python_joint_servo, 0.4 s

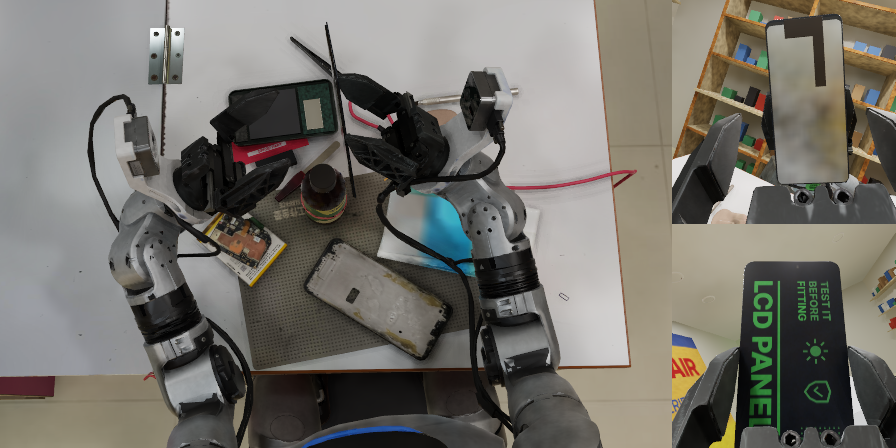R joints -35 -6 -3 17 62 21 58, 343 -23 240, 29 69 66, 91 1 -41, 72. L joints -40 9 21 15 -36 44 -72, 341 47 221, 25 -81 53, -92 -3 39, 84. Camera 88 27 905, 22 -3 -97, -14 -99 0
right.servo_j([-0.607, -0.113, -0.061, 0.297, 1.086, 0.358, 1.008])
right.gripper.move(0.072)
left.servo_j([-0.694, 0.166, 0.372, 0.255, -0.630, 0.765, -1.259])
left.gripper.move(0.084)

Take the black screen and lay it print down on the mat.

right.servo_j([-0.648, -0.077, -0.070, 0.333, 1.071, 0.304, 1.042])
right.gripper.move(0.059)
left.servo_j([-0.716, 0.161, 0.361, 0.236, -0.631, 0.768, -1.259])
